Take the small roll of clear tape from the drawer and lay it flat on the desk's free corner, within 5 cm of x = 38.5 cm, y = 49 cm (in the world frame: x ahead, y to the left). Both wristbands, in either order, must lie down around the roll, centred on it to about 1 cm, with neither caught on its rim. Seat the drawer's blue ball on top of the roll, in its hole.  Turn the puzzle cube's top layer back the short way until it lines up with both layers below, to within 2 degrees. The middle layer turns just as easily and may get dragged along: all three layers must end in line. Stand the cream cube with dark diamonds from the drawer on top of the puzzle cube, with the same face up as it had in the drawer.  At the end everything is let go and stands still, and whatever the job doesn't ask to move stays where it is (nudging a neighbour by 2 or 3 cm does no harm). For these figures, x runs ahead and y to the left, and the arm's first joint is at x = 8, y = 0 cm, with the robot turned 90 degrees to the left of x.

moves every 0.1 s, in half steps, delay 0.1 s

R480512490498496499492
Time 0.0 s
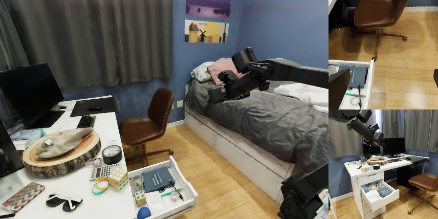C523 R555557402464562569590503544086

R459524479498492499492
R432540466497486497500
R417550460497484497500
R406558451497480497500
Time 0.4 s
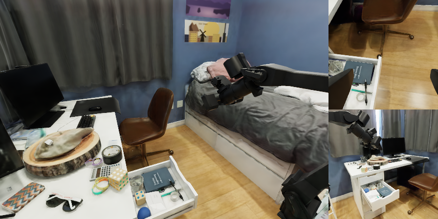C523 R545563397460564565586502551079

R400562449495480496500
R398560448496478494500
R398562448496478494500
R398562448497480497500
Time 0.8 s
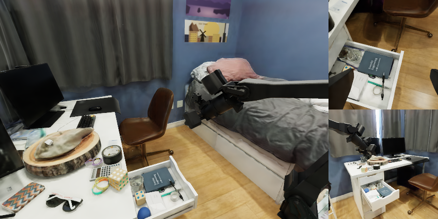C523 R525575386453568557578501563078

R397560450497480497500
R397560450495480496500
R397560450495478496500
R398558448497478497500
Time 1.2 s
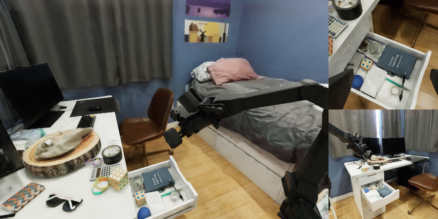C523 R504588375447571547568501574078

R396558449497480497500
R396556449497480497500
R398558448496478494500
R401556451495478496500
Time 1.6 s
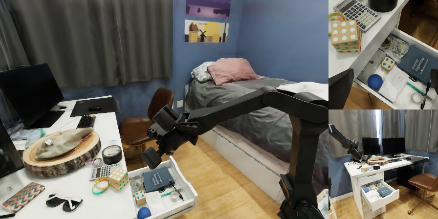C523 R483600364444574538556501583078

R405554453497480497500
R424542463499486497500
R440530471498490499500
R469514485498494499500
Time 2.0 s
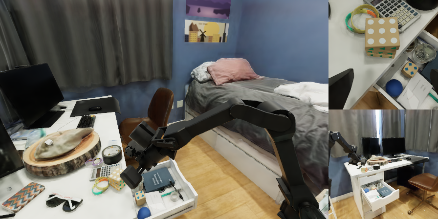C523 R466611355441576529546502589078

R491504496
hold
hold
hold
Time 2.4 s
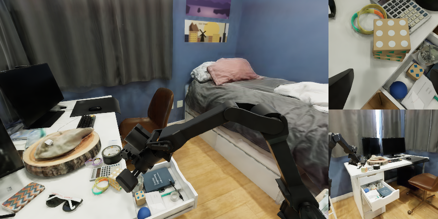C523 R464612354441576527544502590078

R490510504500504500500
R481520510500508500500
R465534518502514501500
R456544519500518500500
R457544521500516500500
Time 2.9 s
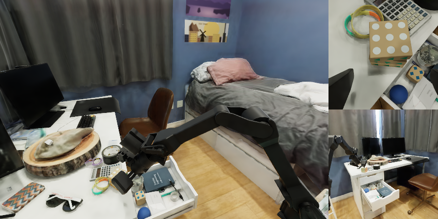C523 R459617356443576531550502587078

R464538520500510500500
R474532515
R480524511
R490512509
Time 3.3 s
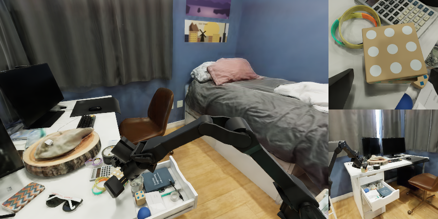C523 R453625360446577534555501584078

R497504503
hold
hold
hold
R497498501499500502468
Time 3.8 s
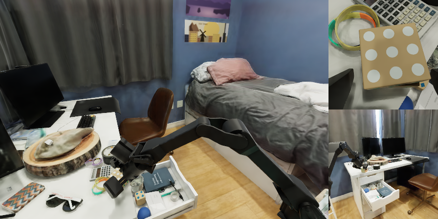C523 R452626360446577534555501584078

R498498499499500502468
R500498500500500500504
R502502501500500500514
R500500500500500500509
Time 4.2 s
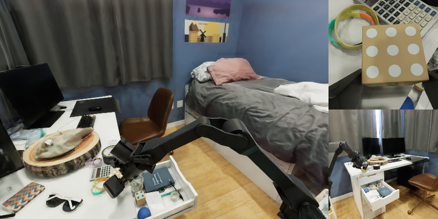C523 R452626360445576534555502584063

hold
hold
hold
hold
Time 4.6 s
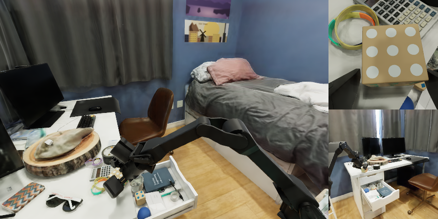C523 R452626360445576534555502584064

R500512500
R500524500
R498526499
R498522499
R498508499
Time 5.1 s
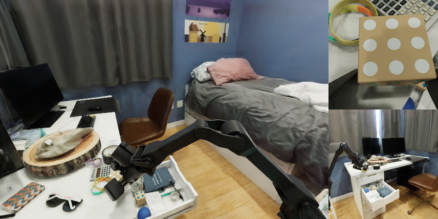C523 R452630360445576534555502584064

hold
R499500502500500500481
R499500502500500500481
R500500500500500500491
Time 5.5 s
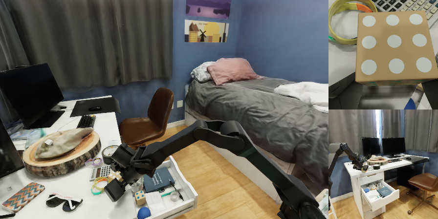C523 R452631360445576534555502584054

R500500500500500500493
R500500500500500500493
R500500500500500500493
R497500503
R493500506
R492498510
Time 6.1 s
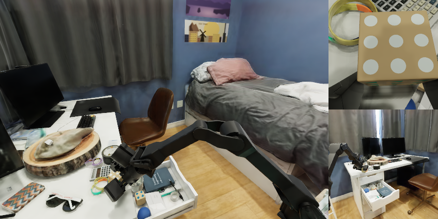C523 R451631360445576534555502584053

R492500510
R494500504
hold
hold
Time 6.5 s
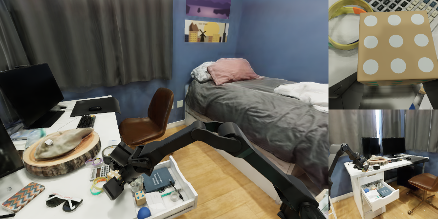C523 R450631362445576534555502583053

hold
R500502500500500500519
R500500500500500500519
R502500501500500500514
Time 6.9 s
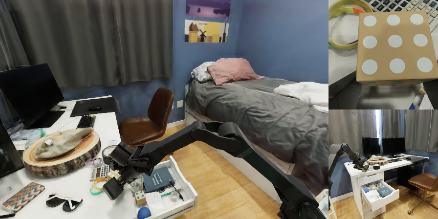C523 R450631362445576534555502583066

hold
hold
hold
hold
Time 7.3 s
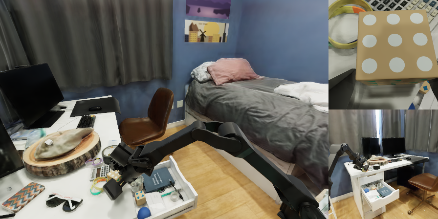C523 R450631362445576534555502583073

R507488494
R515474491
R528452483
R538438476
R540432475
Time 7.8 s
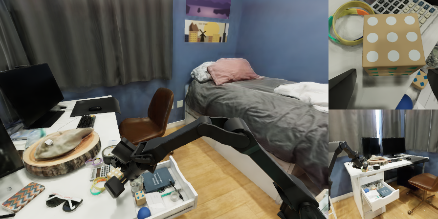C523 R454624359445576534555502584073

R541432474
R534446481
R523460486
R511482494
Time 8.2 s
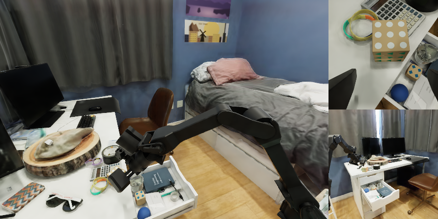C523 R461612355445576534554502584073

R503494499
hold
hold
hold
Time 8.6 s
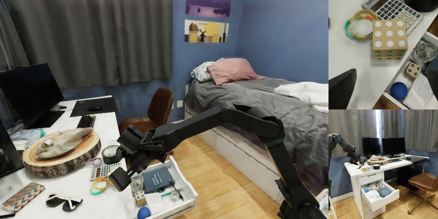C523 R462610354445576534554502584073

hold
hold
hold
hold
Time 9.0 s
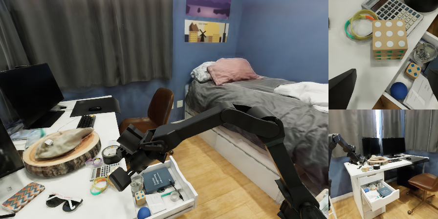C523 R462610354445576534555502584073

R515518510500494496460
R533536520500486494460
R554564533500476489464
R566578540499468487486
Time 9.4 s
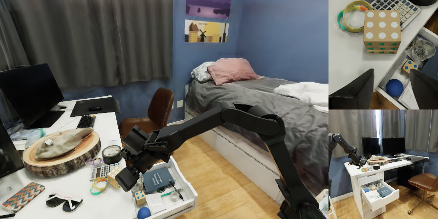C523 R466615357446578531550500587026

R575590548499464482506
R579594549499462482500
R582594548499462482500
R584596549499462482500
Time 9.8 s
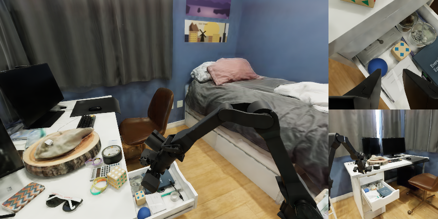C523 R481633366449584517527497596021

R583594551499460482500
R581594550499460482500
R581594550499460482500
R583594551499460482500
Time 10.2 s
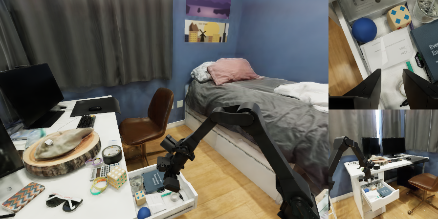C523 R498652376457590503500497600021

R579588549500464485500
R575584548500466485500
R558568537499472487500
R544550529499478491500
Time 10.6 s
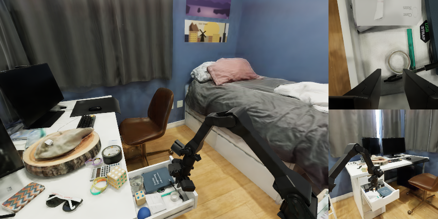C523 R514669385467594492475499597021

R523524514500490496500
R509508506
hold
hold
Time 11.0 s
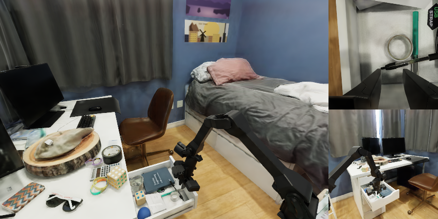C523 R518674388471595490468501595021

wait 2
R494514498
R491528496499498502500
R483550495
R480566492500496500500
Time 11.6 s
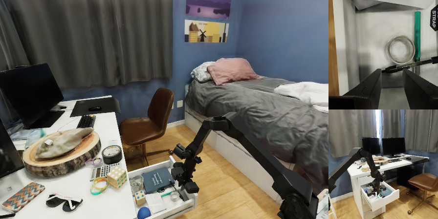C523 R517678387471595489468501595021

R477568493
R477566493
R483550495
R488538497
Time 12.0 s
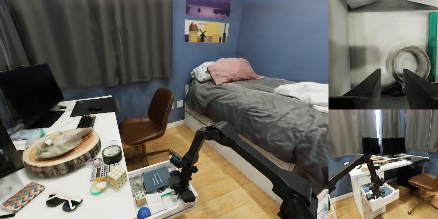C523 R513691385471595489466501594021

R492520499
R494512500
R497504501499500502478
R499502502499498502478
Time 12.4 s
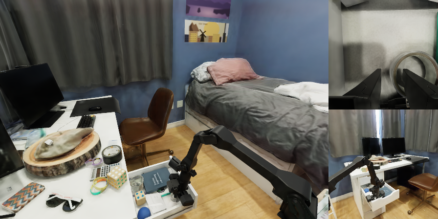C523 R512695385471595489466501594015

R499498502500500500492
hold
hold
hold
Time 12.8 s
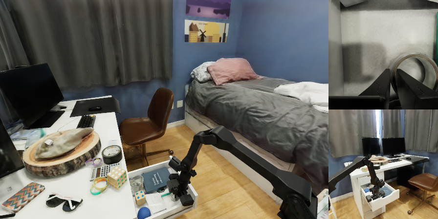C523 R512695385471595488466501594004

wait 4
R502482496
R502462494
R498430484
R493408474
R474394457501504503496
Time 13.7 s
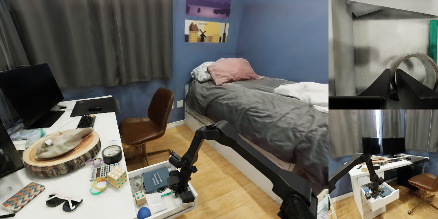C523 R511685383471595488466501594004

R460392445501508503496
R451392435499510502496
R449392434499510502496
R447394433499510502496
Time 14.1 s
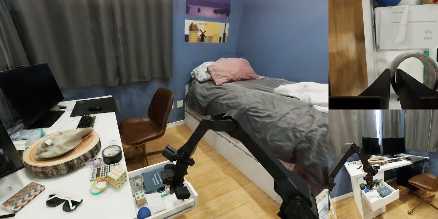C523 R503663372469595490471500596004

R445396432499510502496
R440398430499510502496
R438402429500510500496
R432406427500512500496
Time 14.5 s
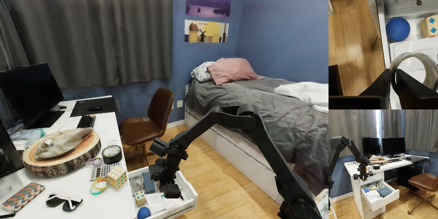C523 R491643358468594492477500597004

R428410428500512500496
R421418425500514500496
R414424424500516500496
R415442427498516499496
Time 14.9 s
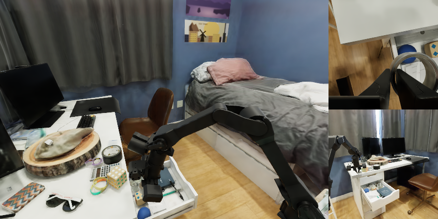C523 R476626343467594495486500599004

R416454431498516499496
R436470450498512499496
R454482464499510497496
R478496485
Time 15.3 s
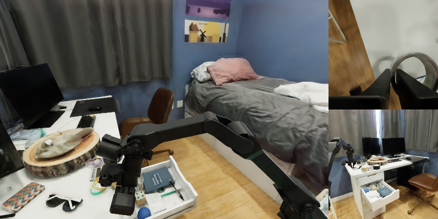C523 R461618331468595497495501600004

R493498495
hold
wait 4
R497516501
R497530501
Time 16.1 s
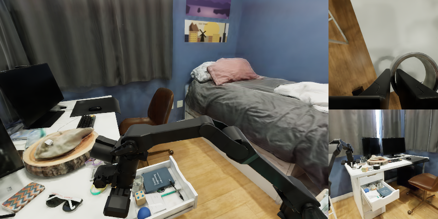C523 R459618329469595498497502600004

R497552501
R497564501500498500496
R497556501
R500542500
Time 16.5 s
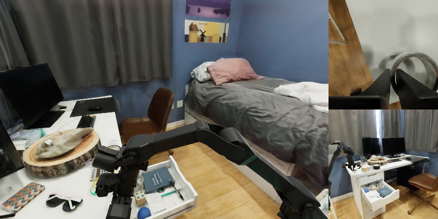C523 R459628330469595498497501600004

R500524500
R498514499
R498504499
hold
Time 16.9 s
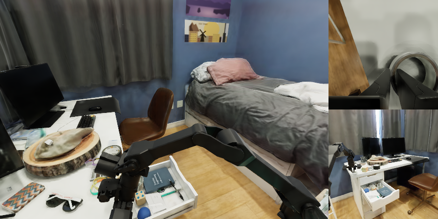C523 R459632330469595498497501600004

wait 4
R502500501500500500514
R500500500500500500512
R502502501500500500511
hold
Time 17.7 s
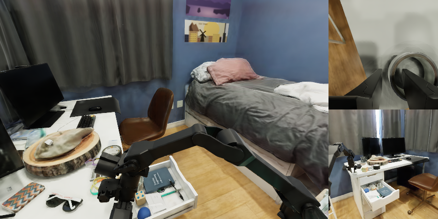C523 R459632330469595498497501600017

hold
hold
hold
R499484502
R499470502
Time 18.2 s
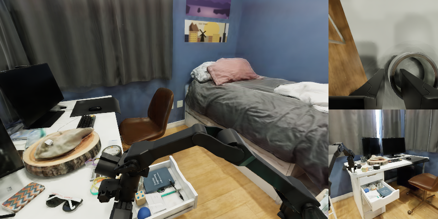C523 R459632330469595498497501600015

R491452507506502507500
R483448515511502511500
R458462539524504527500
R438476557536506538500
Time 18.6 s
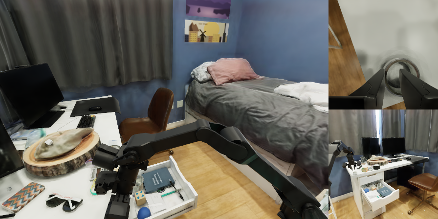C523 R456623332463593503498496600015

R435486564541508543500
R438484557538508539500
R453486546529506529500
R466492531521504522500
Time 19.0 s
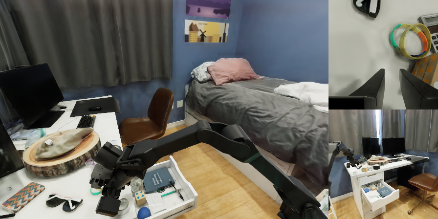C523 R443620344440575527507471595015

R485498516511502511500
R496502505
hold
hold
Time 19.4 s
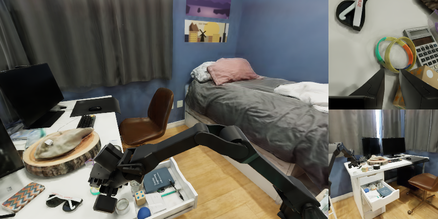C523 R440619347435569533510464593015

hold
R487508505503498499500
R475518514505496498500
R458530524509492495500
R447538530514490493500
R457540521510492496500
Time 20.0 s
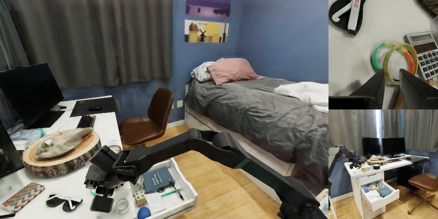C523 R434623350435569534506460592015

R475536509
R490526498
R493514495
R497508492500500500493
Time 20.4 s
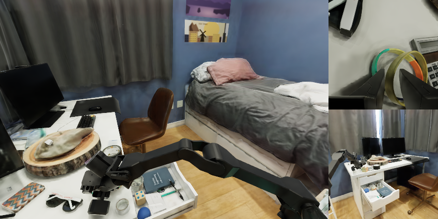C523 R429630352436568534502457590015

R497506490500500500493
R500506494501500498489
hold
hold
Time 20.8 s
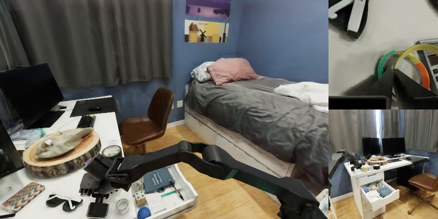C523 R429631351436568534502457590000

hold
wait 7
R498484499498500504500
R497468497500500506500
R506458481496498509500
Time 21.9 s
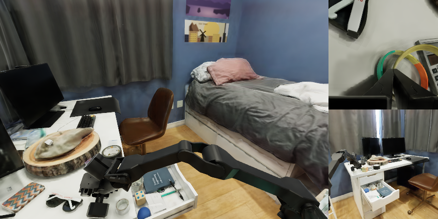C523 R429629351435568534503457590000

R514454467495498513500
R540486434485496511500
R563514413477494510500
R587518412468494511500
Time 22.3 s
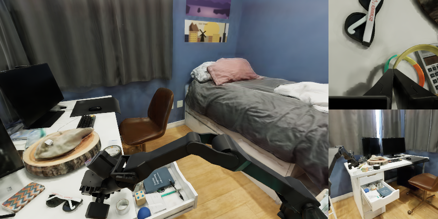C523 R434623342430565529505463593000

R597508421464496514500
R596488449464502514500
R594480465467504512500
R562498484477504508500
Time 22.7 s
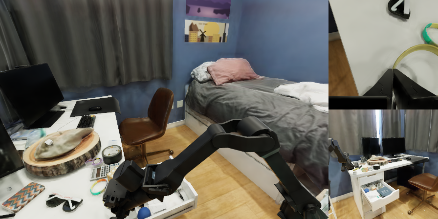C523 R453623328424564513506486599000

R533520494490502504500
R510518497
R504506502
hold
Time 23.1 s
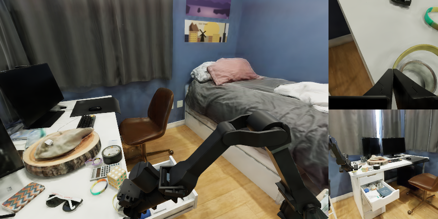C523 R459625327422562510508494600000

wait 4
R500514500
R499528502498500499500
R499536502
R501534503
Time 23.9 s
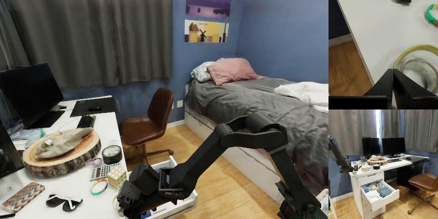C523 R459628327422562510508494600000

R499524502
R500516500
R500506500
hold
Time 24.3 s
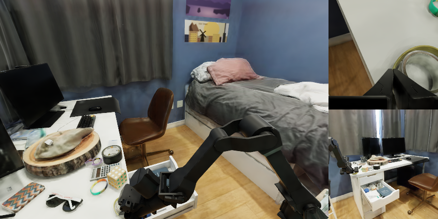C523 R459631327422562510508495600000

R500504500
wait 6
R502500501500500500514
R502500501500500500509
R501502498500500500508
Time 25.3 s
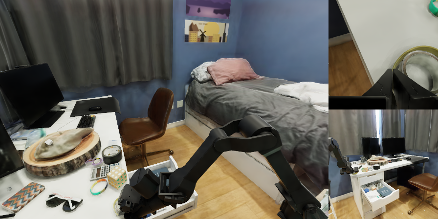C523 R459632327422562510508495600007

R498500499500500500495
hold
hold
hold
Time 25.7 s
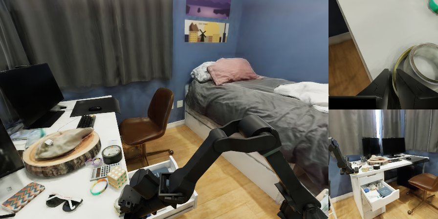C523 R459632328423563510509494599007

hold
R500482496
R501466492
R495448491503498499500
